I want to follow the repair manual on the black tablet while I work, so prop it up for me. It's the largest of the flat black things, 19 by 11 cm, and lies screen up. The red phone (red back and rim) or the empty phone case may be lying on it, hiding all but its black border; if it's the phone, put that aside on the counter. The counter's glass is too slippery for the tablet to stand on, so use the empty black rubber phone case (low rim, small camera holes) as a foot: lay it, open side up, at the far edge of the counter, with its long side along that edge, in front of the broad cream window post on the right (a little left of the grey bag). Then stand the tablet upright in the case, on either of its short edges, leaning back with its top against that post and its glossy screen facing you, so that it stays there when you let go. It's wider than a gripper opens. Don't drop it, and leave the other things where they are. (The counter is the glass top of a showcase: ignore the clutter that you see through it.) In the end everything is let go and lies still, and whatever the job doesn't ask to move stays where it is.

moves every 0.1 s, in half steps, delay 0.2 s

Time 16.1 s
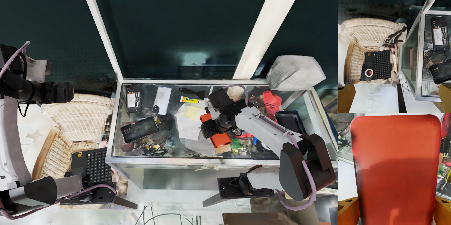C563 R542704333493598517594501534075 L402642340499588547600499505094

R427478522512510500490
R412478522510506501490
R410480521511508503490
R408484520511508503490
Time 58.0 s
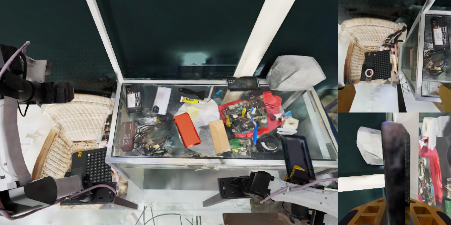C563 R625714296527512595494599489014 L402642340499588547600499505094

R495502503494492499487
R493502504493492500487
R493504504494492499490
R493502504494492499490
R493504504494492499490
R493504504493492500490
R493504504493492500490
R493502504494492502490
R493502504494490502490
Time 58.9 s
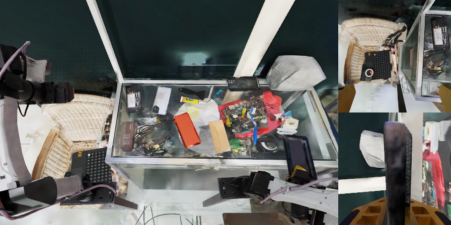C563 R625713296529511595495599490013 L402642340499588547600499505094

R493502504494490499490
R495504503494490499490
R495504503494492499490
R495504503493492500490
R495506503493492500490
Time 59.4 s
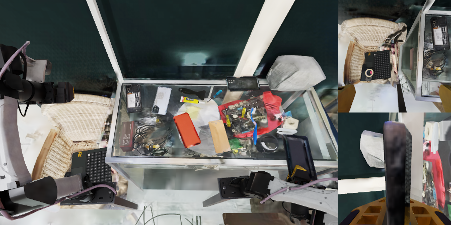C563 R625713296529511595495599490013 L402642340499588547600499505094

R493504504493490500490
R493504504493490500490
R493504504493490500490
R495504503494492499490
R495504503494492499490
R495504503494492499490
R495506503493490500490
R493506504493490500490
R495504503494492499490
R495504503494492499490
R495504503494492499490
R495504503494492499490
R495504503494492499490
R495494503494492499490
R497482502494492499490
R497452502496494500490
R495426503
R494404506498496501489
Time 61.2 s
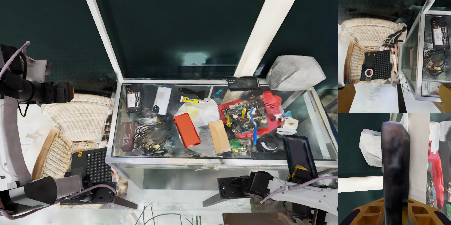C563 R626711296527512595497599488011 L402642340499588547600499505094

R502384511503504498489
R509394525501498483489
R513408539501490471490
R513422551503484467490
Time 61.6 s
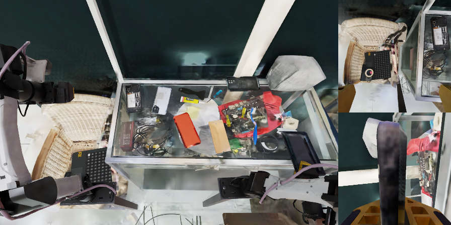C563 R623697297519518597498598482011 L402642340499588547600499505094

R520426551503482460490
R523428552505482455490
R523428552506482454490
R519430552509482454490
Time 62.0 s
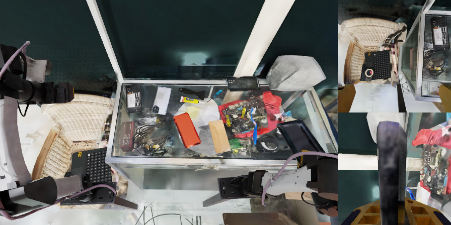C563 R621688305503522598516596478011 L402642340499588547600499505094

R517432553510482456490
R515434554513480457490
R515436554514478455490
R514438555516476454490
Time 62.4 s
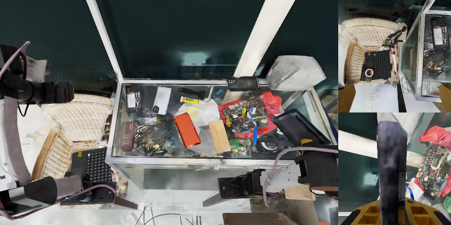C563 R619682314489526596539590480011 L402642340499588547600499505094

R511438555516476454490
R507438557518476453490
R507438557521474454490
R503438557520472457490
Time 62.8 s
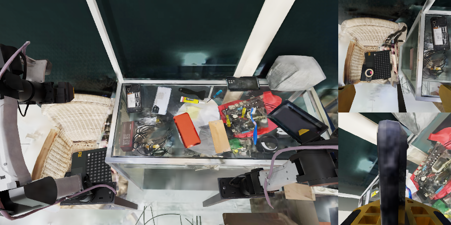C563 R618679322476531592559580488011 L402642340499588547600499505094

R503440557523472457490
R500442559522470460490
R498444560522470460490
R496446561523470462490
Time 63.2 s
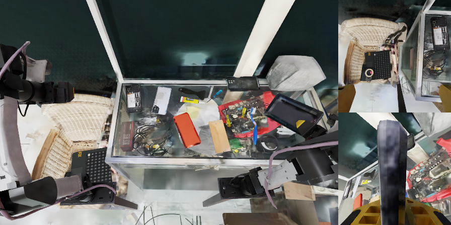C563 R616676329464538585576565502011 L402642340499588547600499505094

R493448561523468465490
R493450561523468465490
R494452563523468465490
R490458563520466468490
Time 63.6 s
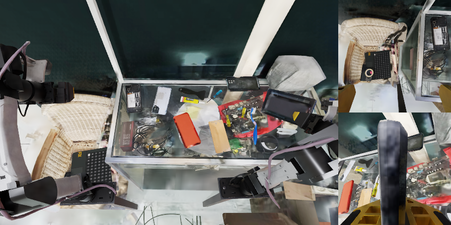C563 R613672337456547577586548520011 L402642340499588547600499505094

R488460564520466468490
R487462565521464470490
R486464563521464470490
R484466564520464471490
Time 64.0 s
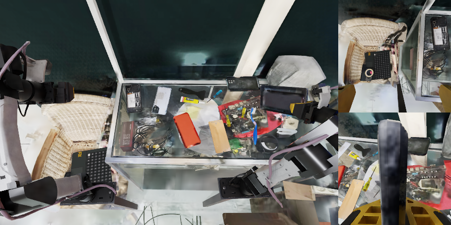C563 R611670345452556567588529538011 L402642340499588547600499505094

R481466564520464471490
R479468565520462471490
R478470563517462470490
R476472563517462470490
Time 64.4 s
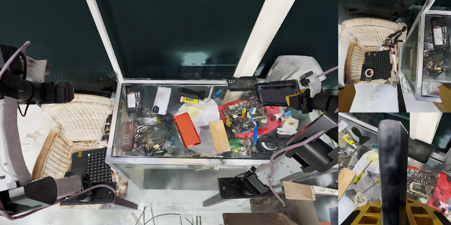C563 R608669353451566557582512556011 L402642340499588547600499505094

R475474561515462472490
R475476561513460473490
R472480560513460473490
R471484559512460474490
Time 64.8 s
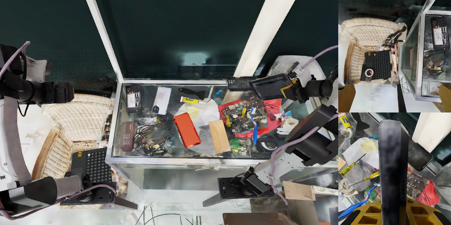C563 R605668361455575548569494572011 L402642340499588547600499505094

R470486557511460472490
R470488557511460472490
R469492555508460471490
R469496552506460472490
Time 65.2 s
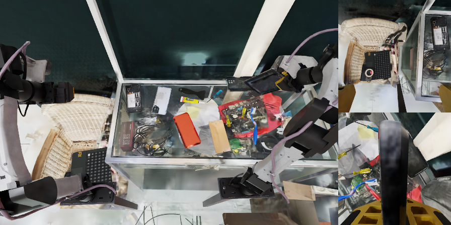C563 R602668369462583540550482585011 L402642340499588547600499505094

R473498550506462472490
R480496539505470482490
R483494532505474485490
R483492530507476489490
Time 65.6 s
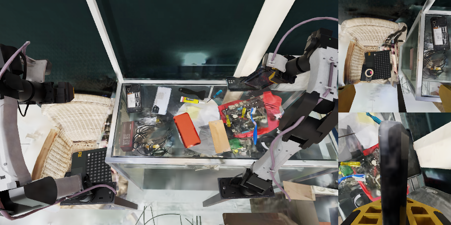C563 R598669376471590533528475593011 L402642340499588547600499505094

R480492532507478489490
R479492527506480494490
R481492526507482496490
R483494525505484497490
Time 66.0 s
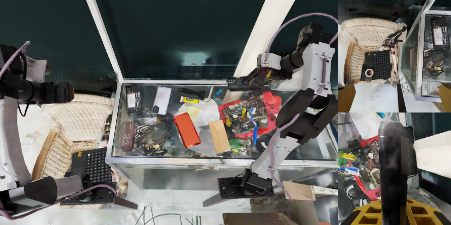C563 R596670380478593529515474595011 L402642340499588547600499505094

R483494525504482495490
R483492522504486500490
R483492518506488501490
R485492517507490503490
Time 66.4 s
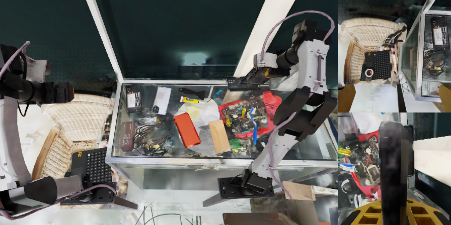C563 R595671382482595527507473596011 L402642340499588547600499505094

R486490516505490504490
R486490516506492506490
R487490513507494507490
R486490511505494508490
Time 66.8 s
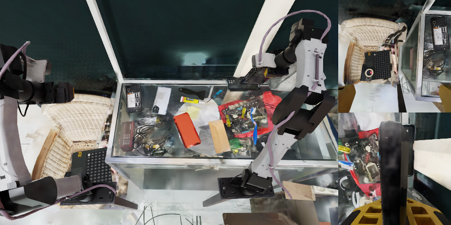C563 R595671383484595527503474596011 L402642340499588547600499505094

R486490511505494508490
R484490512506494510490
R484490512506494510490
R484490512506494510490
R484490512506494510490
R484490512506496510490
R484490512506496510490
R486490511506496510490
R484490512506496510490
R484490512506496510490
R484490512506496510490
R484490512506496510490
R486490511506496510490
R486492509505496508490
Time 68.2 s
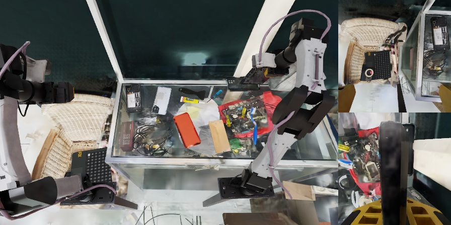C563 R595671383485595527502473596011 L402642340499588547600499505094

R489496505502496506490
R492498505
R492498503
R491498501
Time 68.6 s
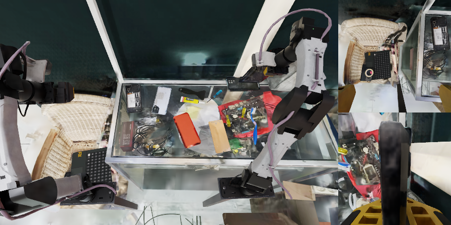C563 R594670384482594528502472596011 L402642340499588547600499505094

R493498500
R491498501
R491498501
R491508501
R491518501
R487534499
R486546492
R484536486
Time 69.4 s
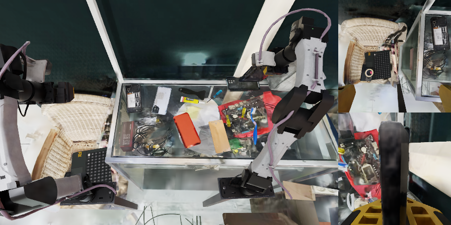C563 R595671385483594529502471596011 L402642340499588547600499505094

R485520488
R486508490
R486504490
R488500489505500504490
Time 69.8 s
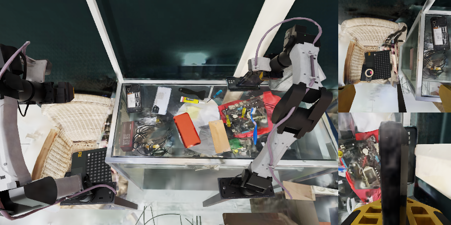C563 R594680385482595526501474596011 L402642340499588547600499505094

R488496489507500503490
R488498489505500504490
R487504491
R487504491
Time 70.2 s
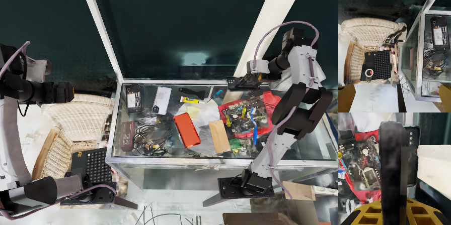C563 R593682385482595527501473596011 L402642340499588547600499505094

R489504493
R489504493
R489504493
R489504493
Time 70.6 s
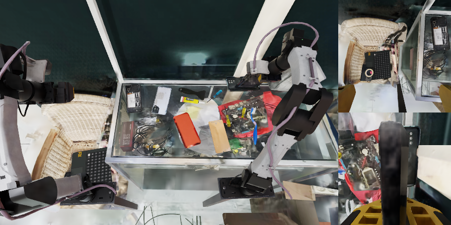C563 R593682385482594528501472596011 L402642340499588547600499505094

R489504493
R489504493
R490504495
R490502495
R491502496
R491502496
